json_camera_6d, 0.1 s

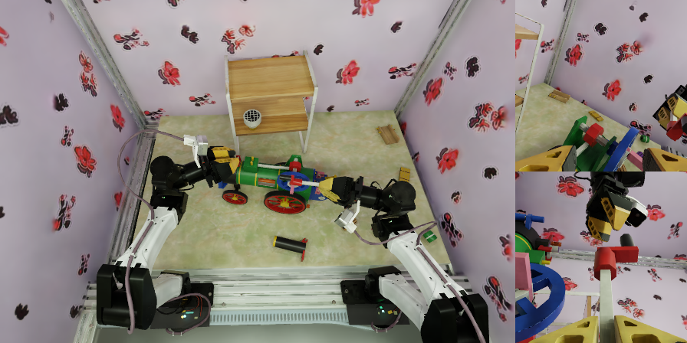R 177 39 742, -97 -24 7, 2 -37 -93, 7. L -67 -38 753, 93 -36 9, 29 57 -77, 39. Camera 961, -2 -53 -85
{"right": {"position": [0.177, 0.039, 0.742], "rotation": [-0.244, 0.900, -0.360, 0.024, -0.366, -0.930], "gripper": 0.007}, "left": {"position": [-0.067, -0.038, 0.753], "rotation": [-0.229, -0.740, -0.633, 0.291, 0.568, -0.770], "gripper": 0.039}}

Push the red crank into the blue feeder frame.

{"right": {"position": [0.177, 0.039, 0.743], "rotation": [-0.245, 0.895, -0.372, 0.024, -0.378, -0.925], "gripper": 0.000}, "left": {"position": [-0.045, -0.023, 0.759], "rotation": [-0.049, -0.733, -0.679, 0.204, 0.658, -0.725], "gripper": 0.038}}
